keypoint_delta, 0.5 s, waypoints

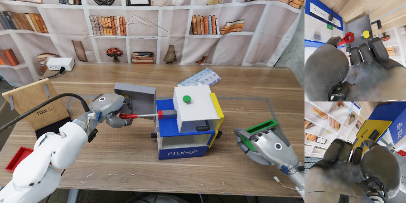R 284 590 323, -41 57 71, 16 81 -56, 0, tips -44 -154 229, -45 -159 230, -21 -135 138, -1 -137 134, 13 -143 127. L -75 570 390, 41 89 18, -11 -14 98, 14, tips -60 153 215, -60 177 215, -33 154 123, -15 157 118, 1 164 112. Camera 789, 0 78 63, 100 0 0

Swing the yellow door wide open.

L542499504505501482502497509t500500500i500500500
